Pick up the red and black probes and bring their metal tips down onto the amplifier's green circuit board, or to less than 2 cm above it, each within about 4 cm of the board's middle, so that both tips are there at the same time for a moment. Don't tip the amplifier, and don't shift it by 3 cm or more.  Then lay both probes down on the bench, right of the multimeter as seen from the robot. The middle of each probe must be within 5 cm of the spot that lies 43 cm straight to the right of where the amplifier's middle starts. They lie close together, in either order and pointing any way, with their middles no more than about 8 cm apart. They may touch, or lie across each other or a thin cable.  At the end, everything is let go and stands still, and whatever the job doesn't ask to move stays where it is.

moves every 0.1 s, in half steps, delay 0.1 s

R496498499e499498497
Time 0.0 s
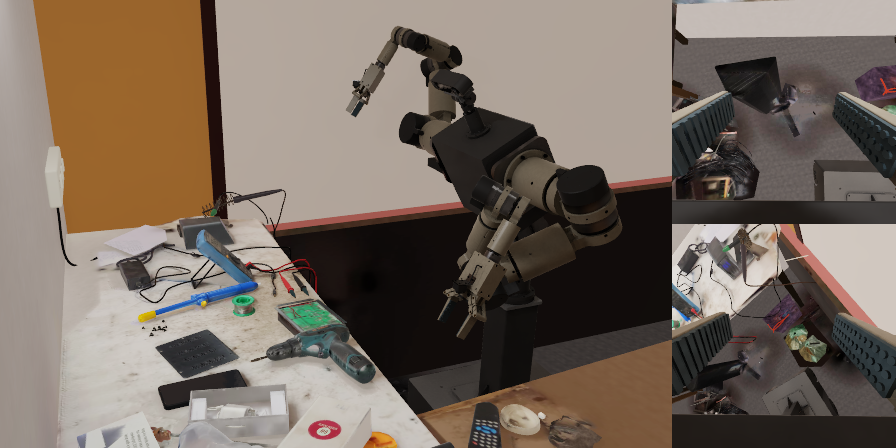C520 R518612817447583483524534591077e609567862 L567689577452585480466503594076e593670629

R482492496503500503500e492490493
R462486493504498506500e482482485
R445480489506498508500e475472476
R429476483511498512500e465466468
R415474476512494515500e454462462
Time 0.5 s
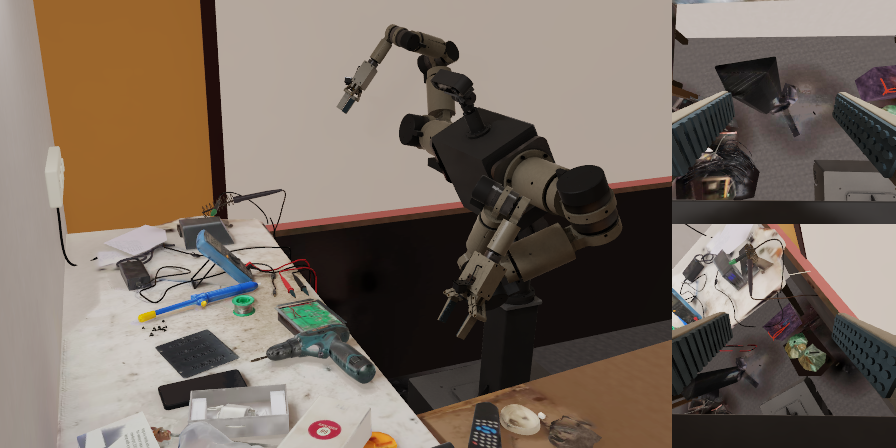C520 R507608814442581486521532593077e604562857 L567689577452585480466503594076e593670629

R401472467514492515500e444460455
R389474459517490517500e431458444
R382480443519484517500e422462438
R377488429521480518500e413468433
R375500411521476518500e405478428
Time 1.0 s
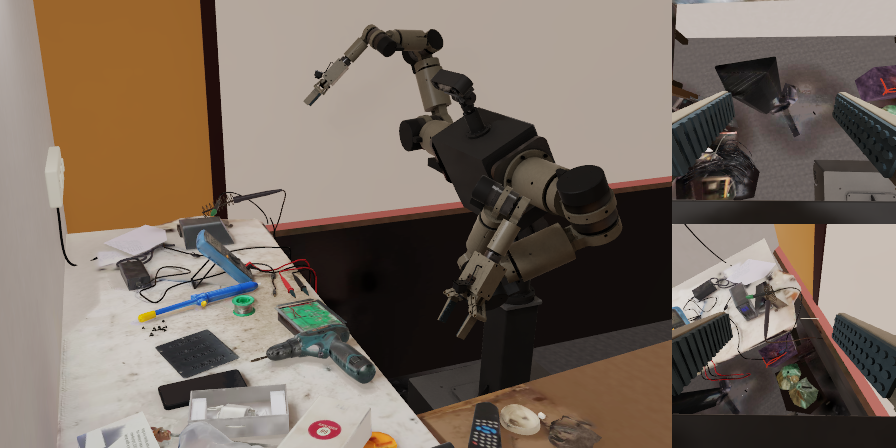C520 R476600802430571490505519598077e585552842 L567689577452585480466503594076e593670629

R377514393521472518500e400488424
R381532375519466517500e395500420
R391552358520462516500e392514417
R409570343519458513500e392528415
R429590329515454512500e396542416
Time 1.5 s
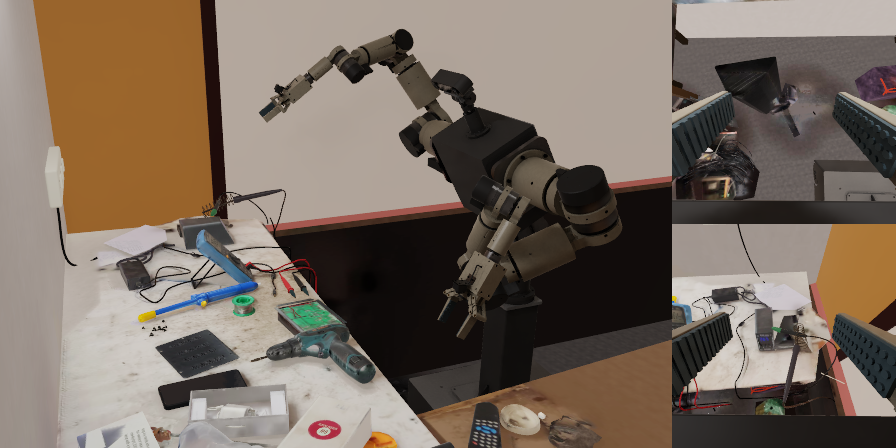C520 R443607767423560478471498596077e557552821 L567689577452585480466503594076e593670629

R450606323512452508500e399556420
R479622321507450505500e405568422
R503630323503450503500e416578426
R529636330501452503500e425586431
R550634340498454499500e436590435
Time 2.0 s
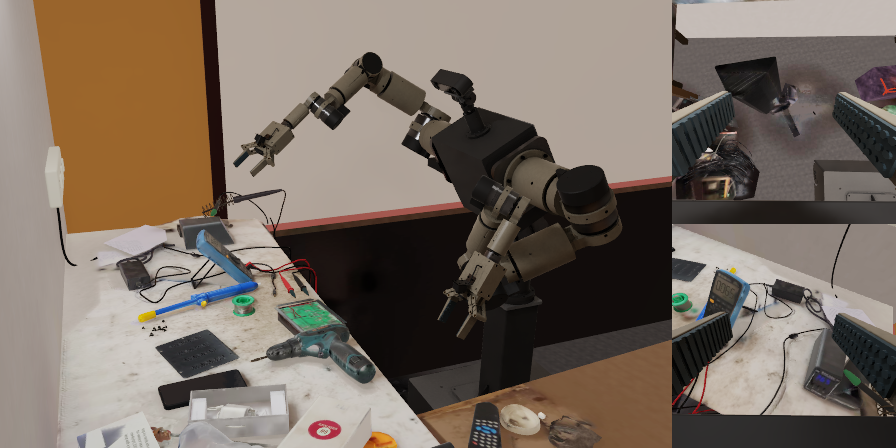C520 R436638716437556447430488570077e531570799 L567689577452585480466503594076e593670629

R570630357497454497500e445592445
R582618370491458495500e457592449
R589606387489462494500e467588456
R591592405489466494500e475580462
R587576423489472494500e484572467
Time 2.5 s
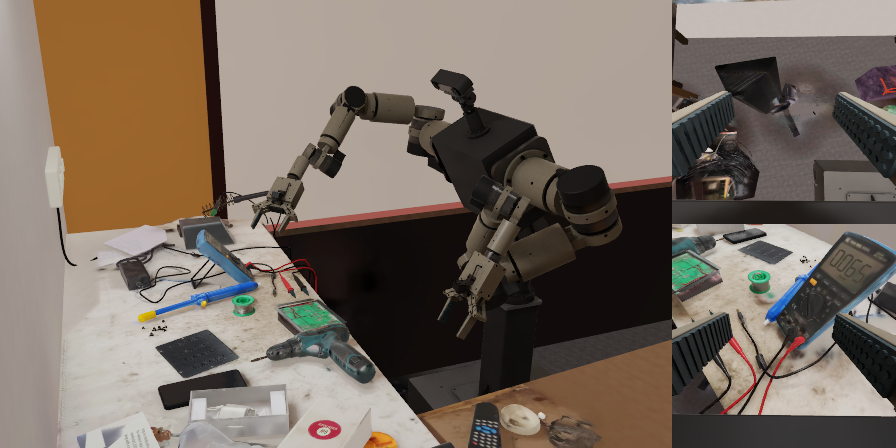C520 R455667681463553424408493539077e519592785 L567689577452585480466503594076e593670629

R576560440491476495500e490560475
R563546454493482495500e494548481
R545532469492488497500e496534486
R527516484496494499500e498520493
R508506496e499506497
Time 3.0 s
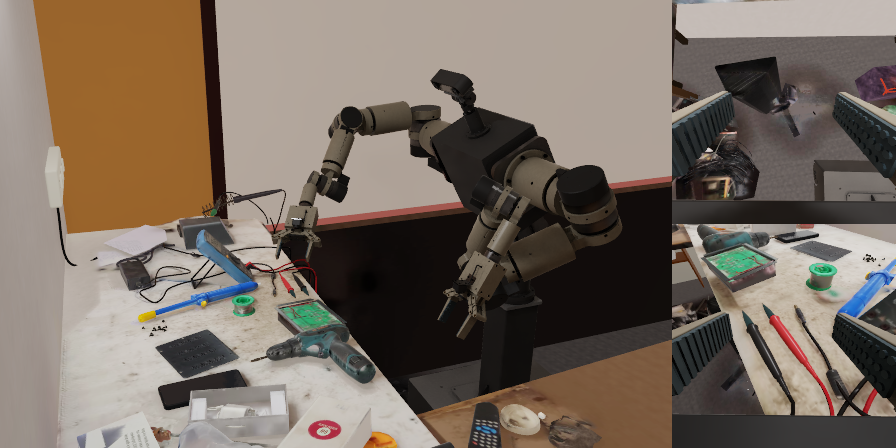C520 R474682666483547413402500520077e517607779 L567689577452585480466503594076e593670629

R501500498
hold
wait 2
R497510497498496499500
R496518492496492501500
R496522492494492500500
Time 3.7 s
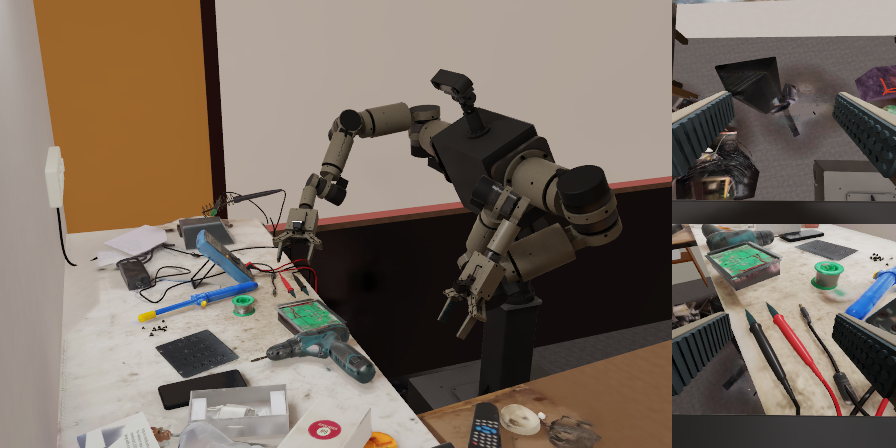C520 R475684664485546412401500516077e516611778 L567689577452585480466503594076e593670629

R496522492496492501500
R496524492496492501500
R496522492496492499500
R498524493496494499500
R498524493496494501500
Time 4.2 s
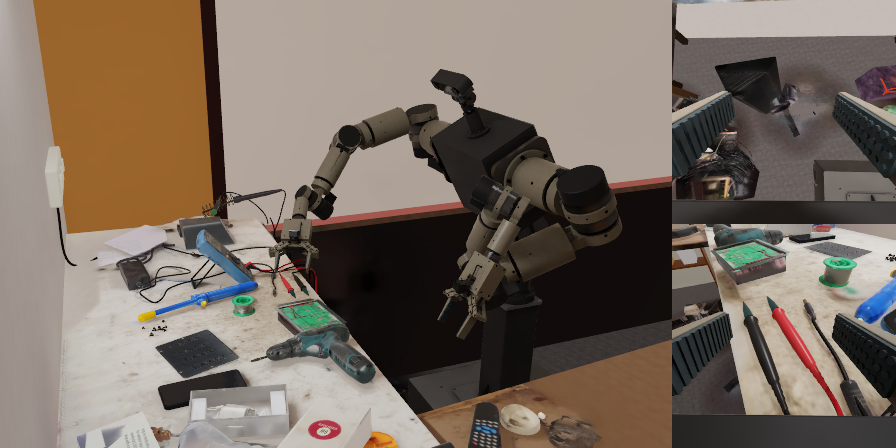C520 R474690662492541409400500509077e516623776 L567689577452585480466503594076e593670629

R499522496
R501522498
R501516498
R501510498
R501504498500500500460
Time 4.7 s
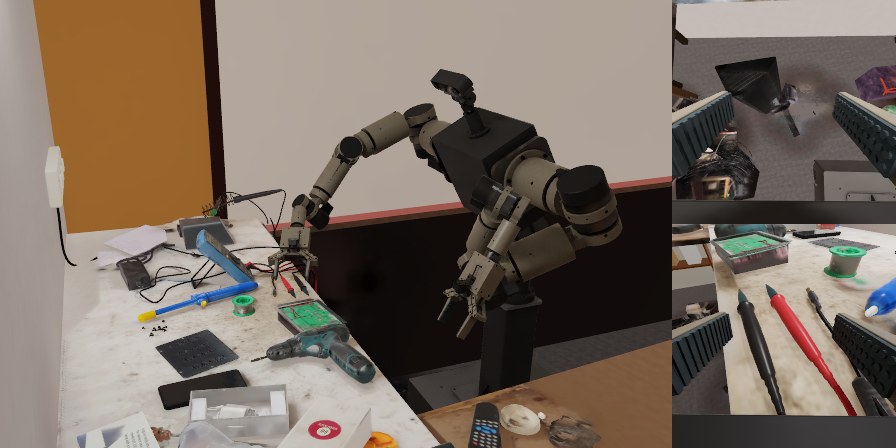C520 R474695661494540409400500507077e517631774 L567689577452585480466503594076e593670629

R502502501500500500460
R502502501500500500460
R498500499500500500460
R500500500500500500467
R500500500500500500477
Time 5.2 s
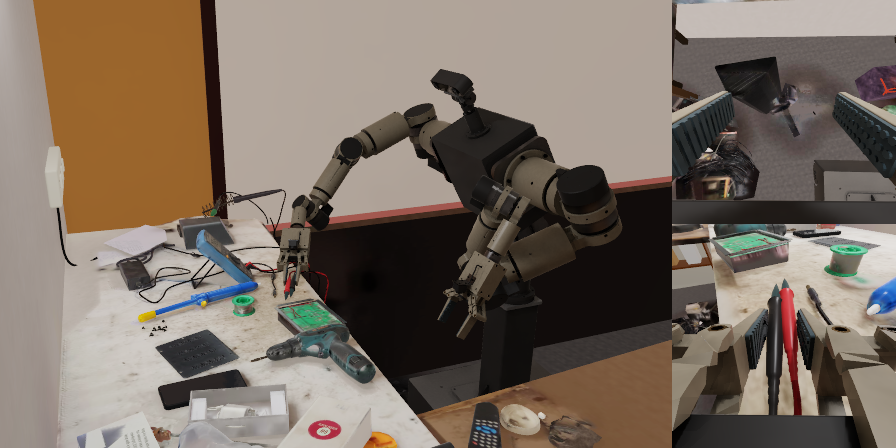C520 R474695661494540409400500507024e517631774 L567689577452585480466503594076e593670629

R500500500500500500477
R500500500500500500477
R501472498
R501446496
R511436474506506500490
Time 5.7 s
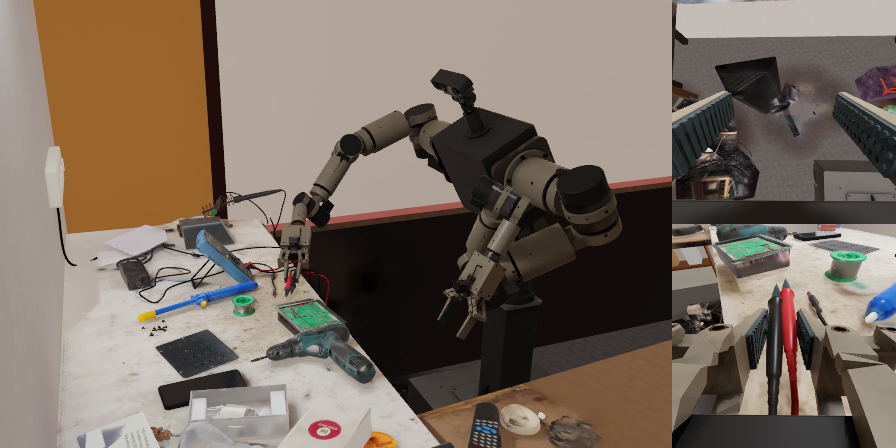C520 R475691660494540409400500506024e517627774 L567689577452585480466503594076e593670629

R525434454513512498490
R535434442515512499490
R537440437515512499490
R522466463508504501490
R505492493
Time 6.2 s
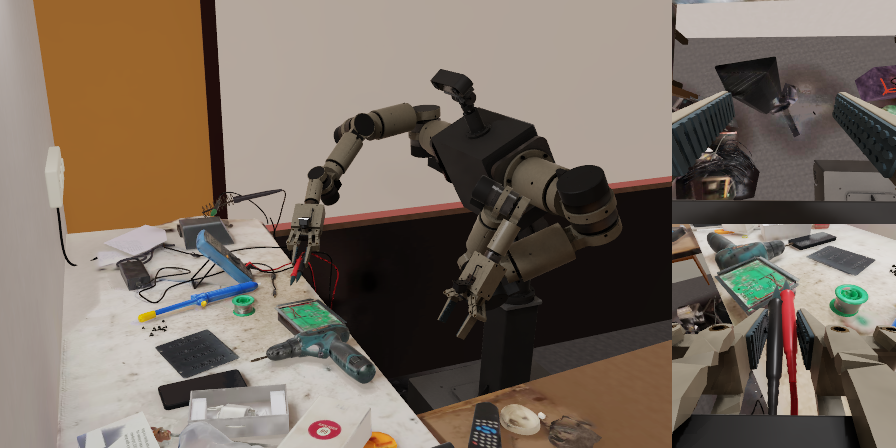C520 R481676648486551415401501517023e525610766 L567689577452585480466503594076e593670629

hold
hold
hold
hold
R508508490e505508493
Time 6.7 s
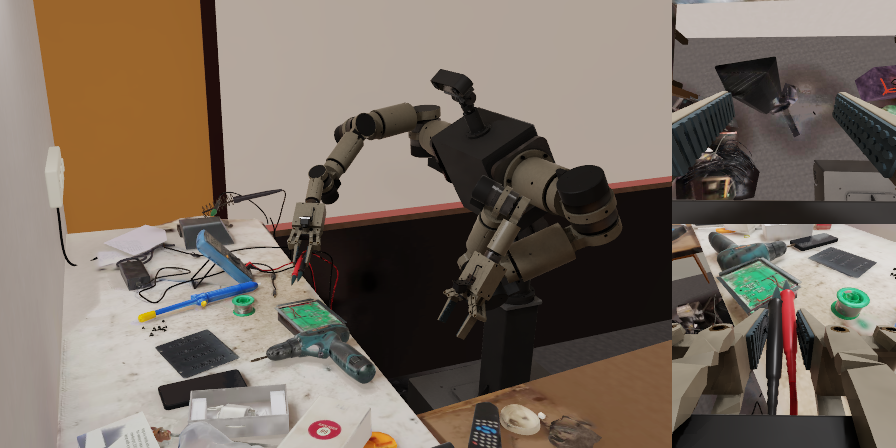C520 R482675648486552415401500516023e526611764 L567689577452585480466503594076e593670629

R527524467503502499490e512526479
R545538444504504499490e523546464
R554540432502508501490e532556456
R551532433498510499490e538554458
R540518446496510499490e535546466
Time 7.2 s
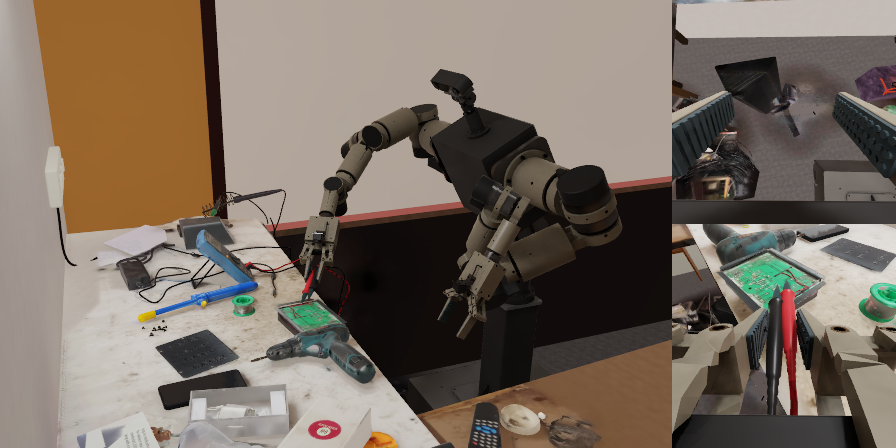C520 R491683635481553417402499522023e531619757 L567689577452585480466503594076e593670629

R524510468496506499490e522526480
R510504489e506510494
hold
hold
hold
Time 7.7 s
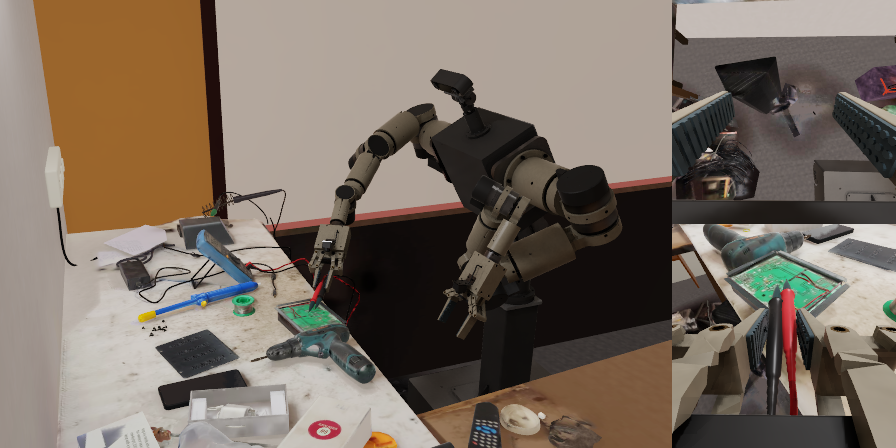C520 R495685629479551417403500525023e535624753 L567689577452585480466503594076e593670629

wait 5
R499486502
R498472506
R496436524503496499490
R494406540503492497490
R491442525
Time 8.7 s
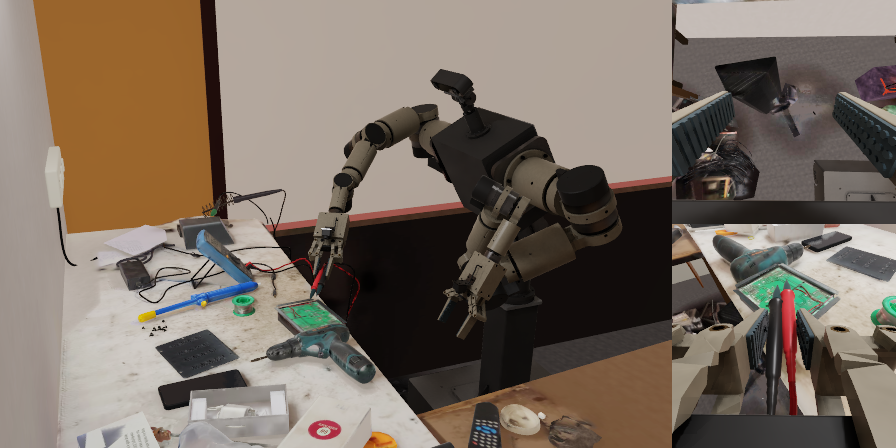C520 R495675633482553417403501523023e533616756 L567689577452585480466503594076e593670629

R494486504
hold
hold
hold
R493506508e494502504
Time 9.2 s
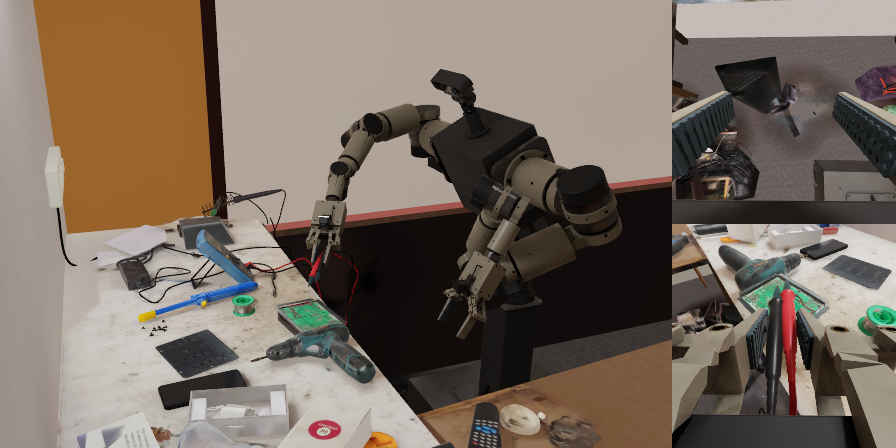C520 R494670635482553417402501522023e530610760 L567689577452585480466503594076e593670629

R472520532503496497490e476508521
R443536565504492495490e453518543
R420546593502492494490e439524565
R414550618498490493490e430530583
R408546639496488494490e430534601
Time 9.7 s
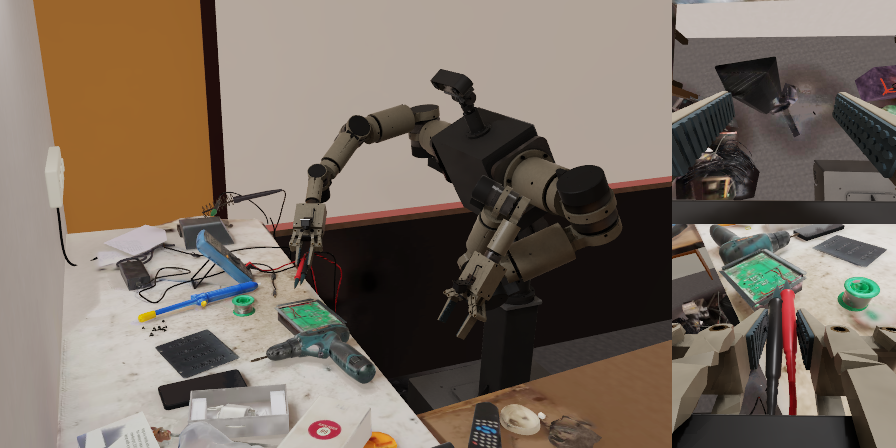C520 R481679652490555417401505515023e521614771 L567689577452585480466503594076e593670629

R410538653492490497490e437536611
R417528662487492502490e449534620
R428516661484492503490e462532618
R440506651485494505490e475528608
R454500630487496508490e486518593
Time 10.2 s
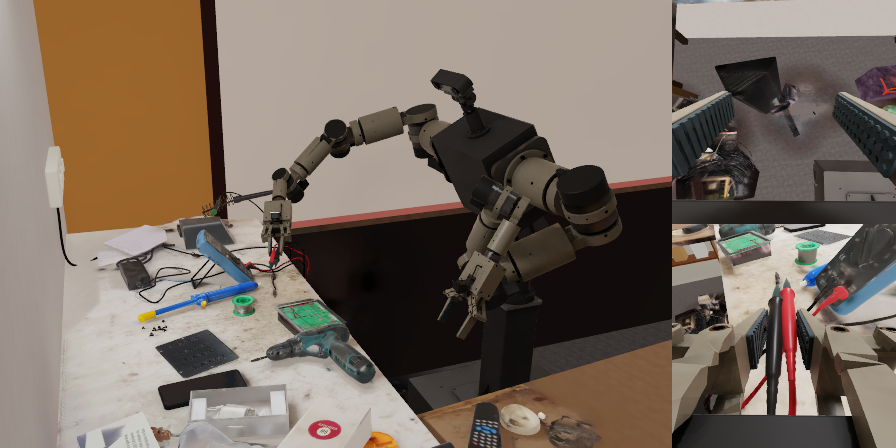C520 R460686694500545411400505503023e506622800 L567689577452585480466503594076e593670629

R467496599490498509490e494512570
R481498559495500507490e497504544
R493498521e499502515
hold
hold
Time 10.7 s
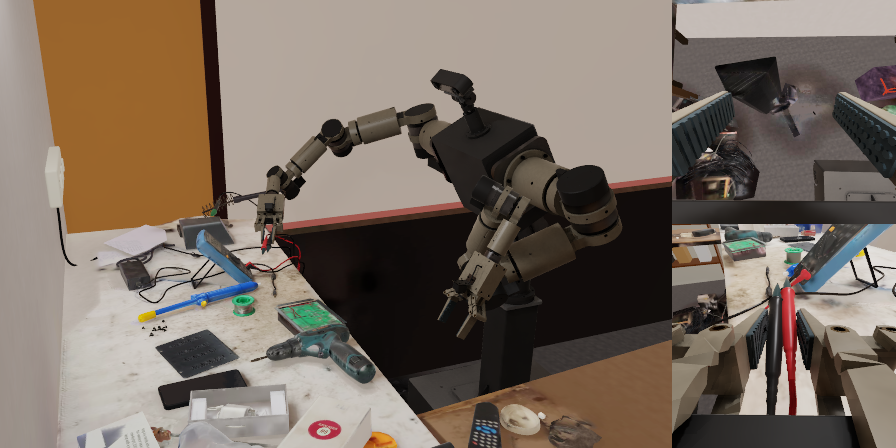C520 R454685712499539408400499501023e505625815 L567689577452585480466503594076e593670629

hold
hold
R497512501501506498490
R494524500501510498490
R494526500500510500490
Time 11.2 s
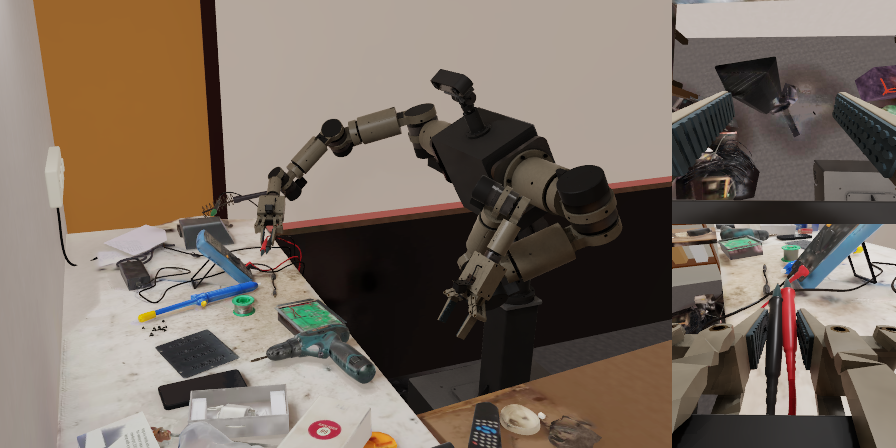C520 R454686712497540408400500503023e505625815 L567689577452585480466503594076e593670629

R494526500500512500490
R498516499500506500490
R500514500500506500490
R496520501503512499490
R499516502501506498490
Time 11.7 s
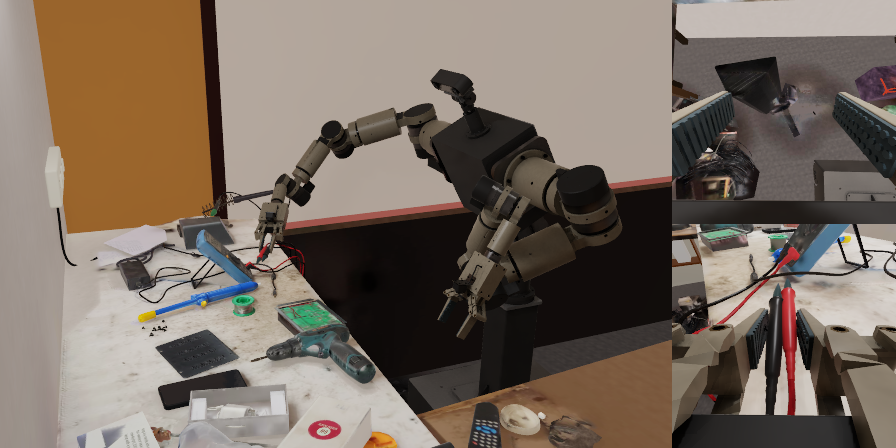C520 R452693712487540409401500514023e505627819 L567689577452585480466503594076e593670629

R502510501
R500506500500500500516e501494492
R500500500500500500516e500490494
R500500500501500503512
hold
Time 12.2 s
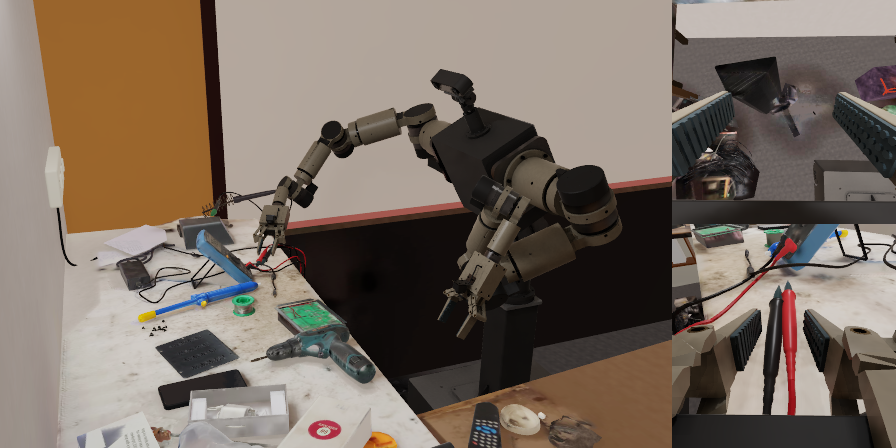C520 R452695712486540409401501515036e505627818 L567689577452585480466503594076e593670629

hold
hold
hold
R500476506500500500538
R502452513500500500538
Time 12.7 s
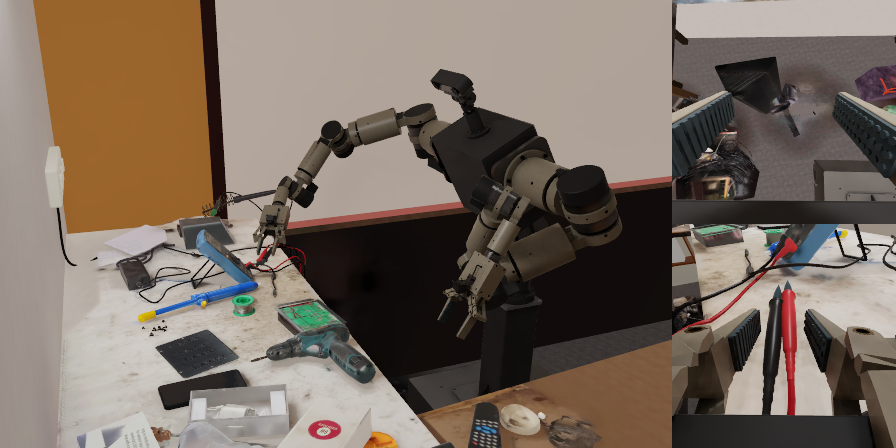C520 R452694712486540409401500515043e505626820 L567689577452585480466503594076e593670629

R503432533500500500526
R506418549500500500508
R502452530
R498490506
hold
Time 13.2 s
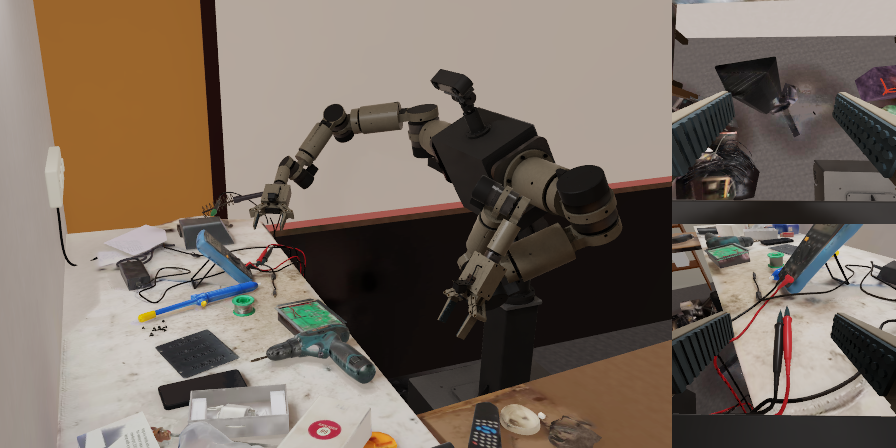C520 R453679720486540409401501515075e506614828 L567689577452585480466503594076e593670629

hold
hold
hold
hold
hold
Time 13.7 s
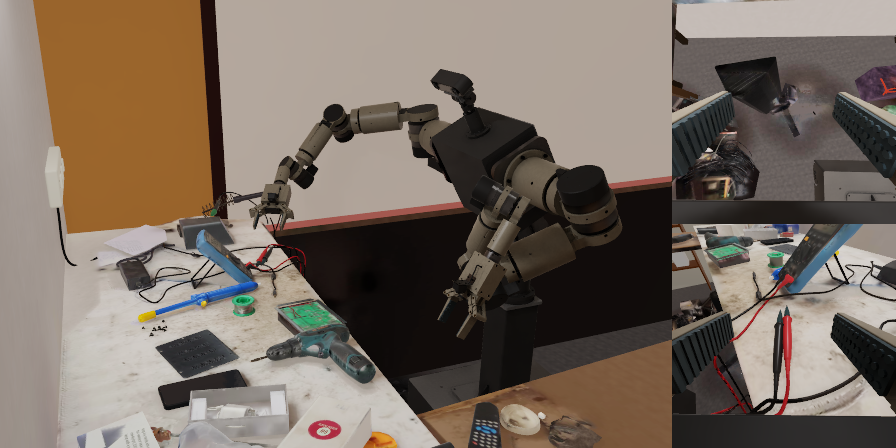C520 R453679720486540409401501515075e506614828 L567689577452585480466503594076e593670629

hold
hold
hold
hold
hold
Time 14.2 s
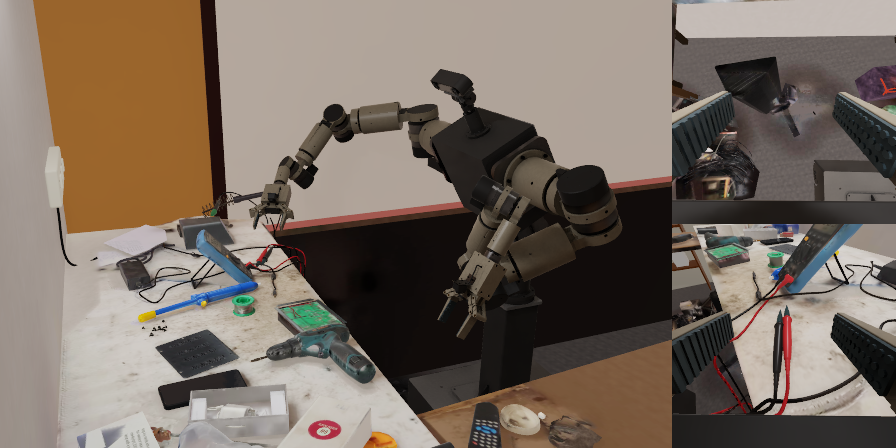C520 R453679720486540410401501515075e506614828 L567689577452585480466503594076e593670629

hold
hold
hold
hold
hold
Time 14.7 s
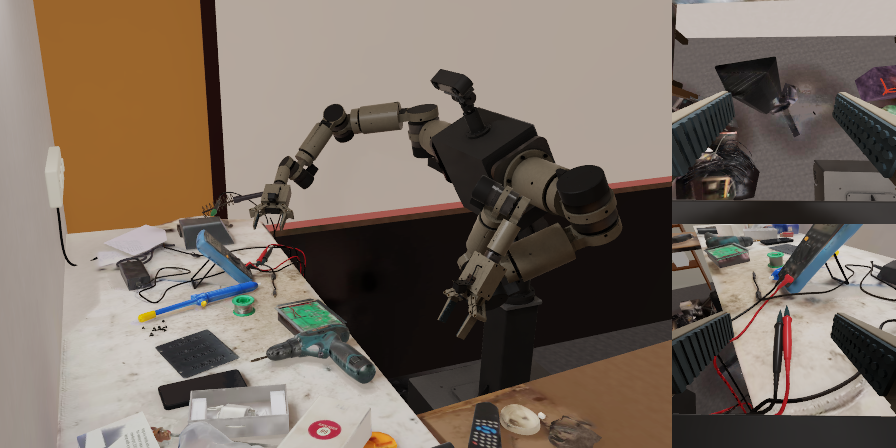C520 R453679720486540410401501515075e506614828 L567689577452585480466503594076e593670629

done
